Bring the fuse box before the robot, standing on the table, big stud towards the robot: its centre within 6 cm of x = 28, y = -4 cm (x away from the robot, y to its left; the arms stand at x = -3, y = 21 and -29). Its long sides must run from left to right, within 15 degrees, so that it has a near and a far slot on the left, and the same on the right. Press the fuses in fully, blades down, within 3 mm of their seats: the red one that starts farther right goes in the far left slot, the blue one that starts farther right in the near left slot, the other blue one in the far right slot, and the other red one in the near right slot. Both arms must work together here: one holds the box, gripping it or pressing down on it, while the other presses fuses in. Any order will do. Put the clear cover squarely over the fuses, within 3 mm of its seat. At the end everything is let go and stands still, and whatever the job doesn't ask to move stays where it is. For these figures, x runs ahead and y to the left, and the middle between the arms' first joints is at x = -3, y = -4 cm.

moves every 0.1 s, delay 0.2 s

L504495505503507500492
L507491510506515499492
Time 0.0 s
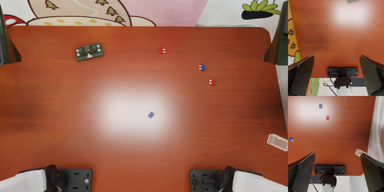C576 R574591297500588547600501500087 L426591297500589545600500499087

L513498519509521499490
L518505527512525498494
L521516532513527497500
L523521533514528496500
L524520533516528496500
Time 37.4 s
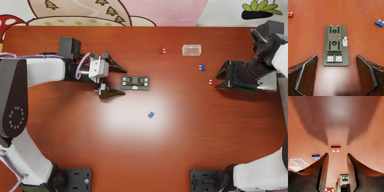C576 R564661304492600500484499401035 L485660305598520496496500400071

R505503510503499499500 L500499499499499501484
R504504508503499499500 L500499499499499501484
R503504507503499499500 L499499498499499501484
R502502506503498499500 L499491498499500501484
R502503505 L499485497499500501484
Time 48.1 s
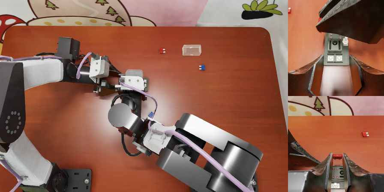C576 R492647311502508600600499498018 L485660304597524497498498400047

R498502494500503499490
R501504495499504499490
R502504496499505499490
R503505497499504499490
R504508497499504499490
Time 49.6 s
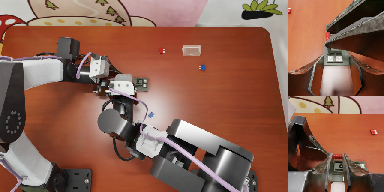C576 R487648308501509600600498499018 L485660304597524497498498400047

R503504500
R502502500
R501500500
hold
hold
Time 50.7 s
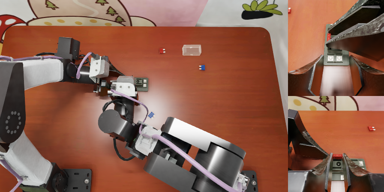C576 R488652308504509600600497496018 L485660304597524497498498400047

R500505500
R500505500
R500507500
R500506499
R500506499
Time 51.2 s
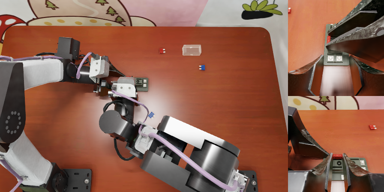C576 R488653308504508600600499496018 L485660304597524497498498400047

R500506499
R500506499
R500506499
R500506499
R500506499
R500506499
R500506499
R500506499
R500506499
R500499499
R500493499
R499494499
R499493498
R499494498
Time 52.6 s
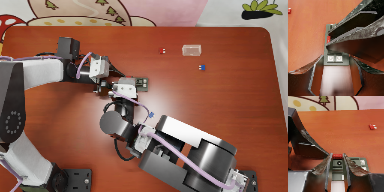C576 R488653308505507600600500495018 L485660304597524497498498400047

R499495498
R499496498
R499498498
R499499498
R499501498
R499503498
R499505498
R499506498
R499506498
R499505498
R499505498
R499505498
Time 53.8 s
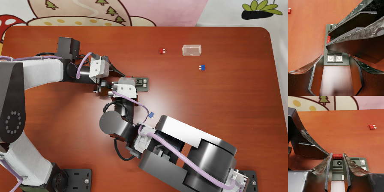C576 R488653308505507600600500495018 L485660304597524497498498400047

R499505498
R500505498
R500504498
R500498498
R500492498
R500492498
R499492497
R499494497
R500495498
R500496498
R500494499
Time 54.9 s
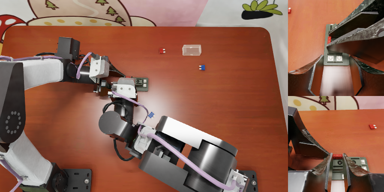C576 R488654308504509600600497496018 L485660304597524497498498400047

R499495499
R499497499
R500499499
R500501499
hold
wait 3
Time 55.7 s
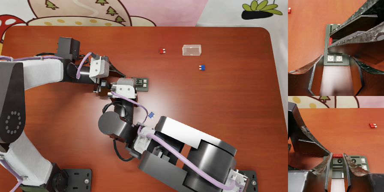C576 R488654308504508600600498496018 L485660304597524497498498400047

R500500500
R500499500
R500499501500500500514
R501499501500500500509
R501499500500500500507
R497499501
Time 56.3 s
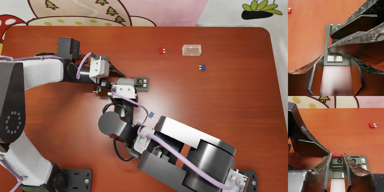C576 R489654308507508599600498494027 L484660304597525498498498400047

R497498501
R497498501
R497492501
R497485501
R497477501
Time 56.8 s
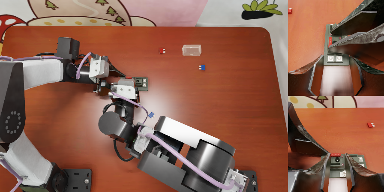C576 R489654308506508599600497494026 L484660304597524498498499400047

R497469501
R501470502499503503500
R505472502498507505500
R508476503497510505500
R509477505496512506500
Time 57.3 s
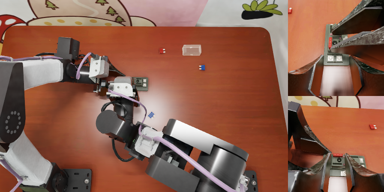C576 R488652307503514599600493498026 L484660304597524498498499400047

R513477506496514506508
R518476507496516506508
R523477508496517506505
R527477509497518505500
R531477510496519505500
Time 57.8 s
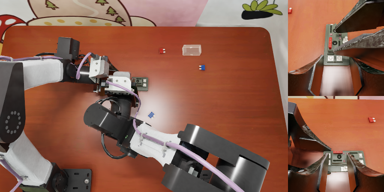C576 R488652306509526596600494492034 L484660304597524498498499400047

R531476510496519506500
R531475510495519506500
R532475509495519507500
R536476509493520507500
R539476509492522508500
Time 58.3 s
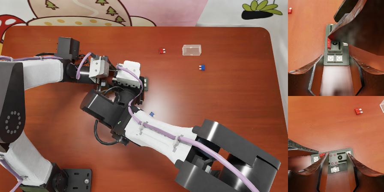C576 R496653308524539589597495476034 L484660304597524498498499400047

R543477510490524508500
R544478509489524509500
R544481507489524509500
R545485506488524509500
R543485505488523510500
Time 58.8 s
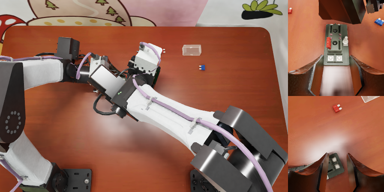C576 R508652311540559570588498452034 L484660304597524498498499400047

R542487506489523511500
R541489505489522511500
R540489506489521512500
R538490506490521512500
R538490506490521513500
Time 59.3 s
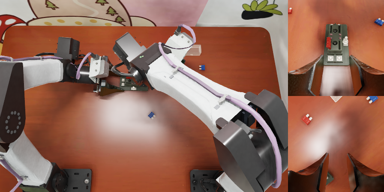C576 R522652312545577544571499429034 L484660304597524498498499400047

R537492506491521513500
R537494506491520514500
R537496506491520514500
R536497506492520515500
R535497506493520515500
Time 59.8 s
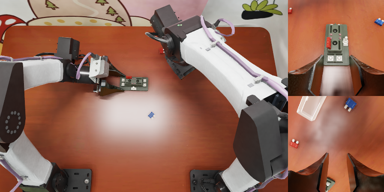C576 R535653314536591520549500413034 L484660304597524498498499400047

R534496506494519516500
R534497506495519516500
R534498507496519517500
R533499507497519517500
R529500507498518516500
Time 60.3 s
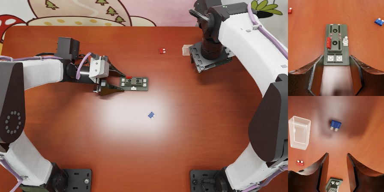C576 R548655316517599503524499403034 L484660304597524498498499400047

R521498506499514512500
R515498506501514512500
R512499507501515513500
R510501506502512510500
R510504505501509505500
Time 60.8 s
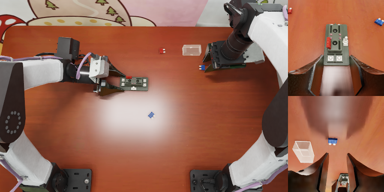C576 R554657317497600498505498400034 L484660304597524498498499400047

R508507503501505501500
R508508503501503499500
R509510502501502498500
R510510503502502497500
R510510503502502497500
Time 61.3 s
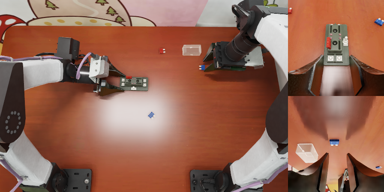C576 R554659317490599498499498400034 L484660304597524498498499400047

R510509503502502497500
R510506504502502497500
R510503503501502496500
R510501503501502496500
R511501502501502496500
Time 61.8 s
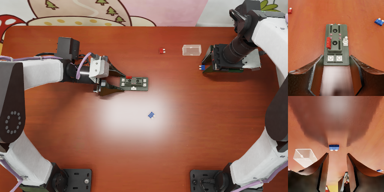C576 R554662317489599498499498400034 L484660304597524498498499400047

R512501502501502496500
R512501502501502496500
R510501502501501497500
R509500501501501497500
R508500501
R505500500
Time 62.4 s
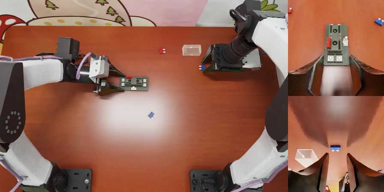C576 R555662318490599499498499400034 L484660304597524498498499400047

R503500500
hold
hold
hold
hold
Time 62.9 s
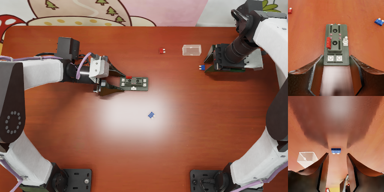C576 R556663318492600499497499400034 L484660304597524498498499400047

hold
R501501503
R502502506501501500500
R503503508
R502504507
R501506506
R500506505
R500506504
R500507502
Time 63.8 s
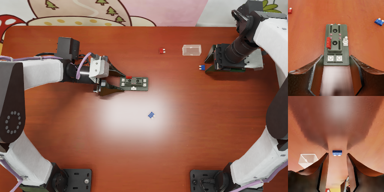C576 R557664319492600500497500400034 L484660304597524498498499400047

R500508500
R499508498
R499508498498500501500
R500507499
R499506499
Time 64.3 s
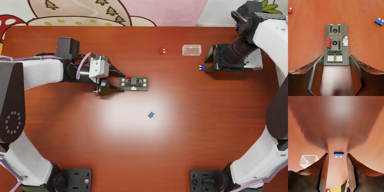C576 R557664319492600501497501400034 L484660304597524498498499400047

R499505500
R499504500
R499504500
R499503500
hold
hold
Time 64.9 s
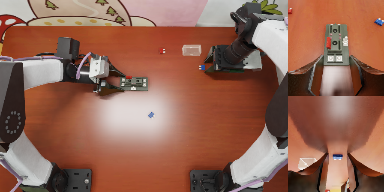C576 R557666319492600500497499400034 L484660304597524498498499400047

hold
R499500501500500500492
R499500501500500500492
R499500500500500500484
R499500500500500500484
R500500500500500500486
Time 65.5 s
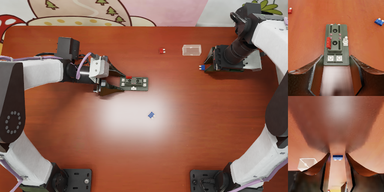C576 R557666319492600500497500400023 L484660304597524498498499400047

R500500501500500500489
R500500501500500500493
R500500501500500500493
R500489501500500500493
R500478501
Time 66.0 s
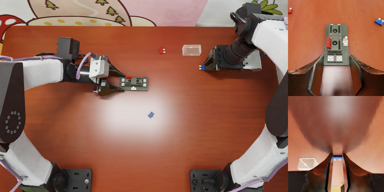C576 R557666319492600500497499400018 L484660304597524498498499400047

R499469500500494495490
R498464497499489489490
R493461491499485484490
R485459487499481481490
R480461485501479480490
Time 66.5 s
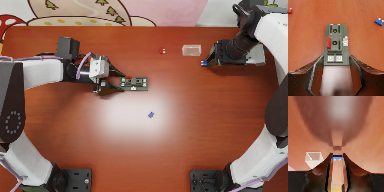C576 R557660322498600500502500400018 L484660304597524498498499400047

R480461485503480479490
R481464486505480479490
R482466488506481479490
R482467489508481479490
R482468490509481479490
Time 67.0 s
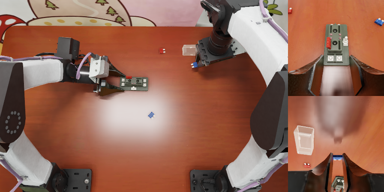C576 R546654318519598503527498404018 L484660304597524498498499400047

R482468490510481479490
R482470489511481479490
R483473488511482480490
R484474488512482480490
R484475491514482481490
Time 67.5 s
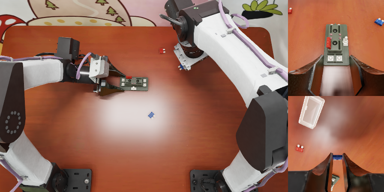C576 R534649315536591519550499413018 L484660304597524498498499400047

R483474494515481482490
R481473496517481483490
R480473499519482484490
R479473499520482485490
R478473500521482486490
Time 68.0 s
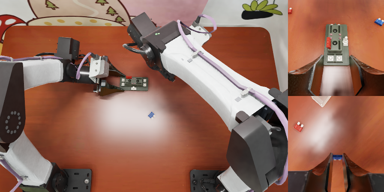C576 R523646310546580539569496428018 L484660304597524498498499400047

R477472501522482487490
R476470501523482488490
R475469502524482490490
R474469502525482491490
R474468503525482492490
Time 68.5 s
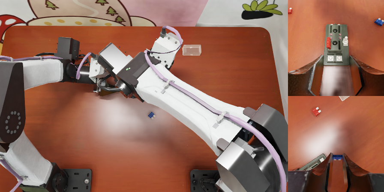C576 R512645307544564563584495447018 L484660304597524498498499400047

R473467503525482493490
R473467503525484495490
R474467503524485496490
R475469504523487498490
R477472503522488500490
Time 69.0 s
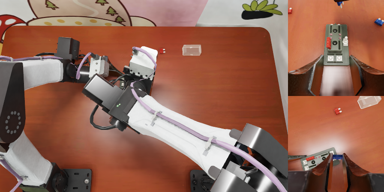C576 R502644305531546583595493469018 L484660304597524498498499400047

R478476503521490501490
R479478502520491503490
R479476503519492504490
R480477502518493504490
R483479501516494504490
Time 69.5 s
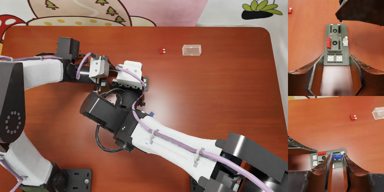C576 R495645305517532593598493484018 L484660304597524498498499400047

R486483500515495503490
R490488500513495503490
R493490500512496503490
R493488499511496503490
R492487499511496504490
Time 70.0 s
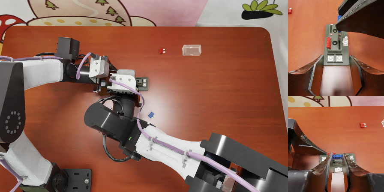C576 R491645305508520598600494493018 L484660304597524498498499400047

R492487498510495504490
R493488497510495504490
R493491497508496505490
R492494497506496505490
R493495497505497505490
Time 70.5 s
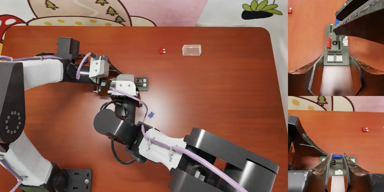C576 R490646306504512599600494496018 L484660304597524498498499400047

R494497496504497504490
R494498496503498504490
R495497496503498504490
R495497496503498504490
R495497496503498504490
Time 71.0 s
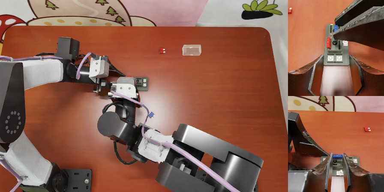C576 R490648306504510599600495497018 L484660304597524498498499400047

R495496495502498503490
R496494495502498503490
R496492495502498503490
R496492496502498503490
R496492496502498503490
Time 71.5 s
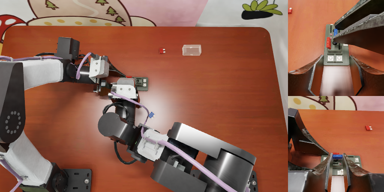C576 R489650306503510599600495497018 L484660304597524498498499400047

R496492495502498503490
R497492496502498503490
R497493498502499503490
R498493500502499503490
R498494501
R499495500
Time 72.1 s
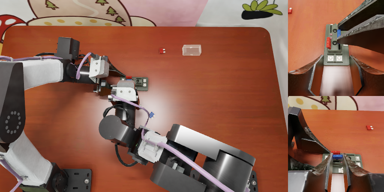C576 R489649305502509600600497498018 L484660304597524498498499400047

R499497500
R500498500
R499498500
R500498500
R500497500
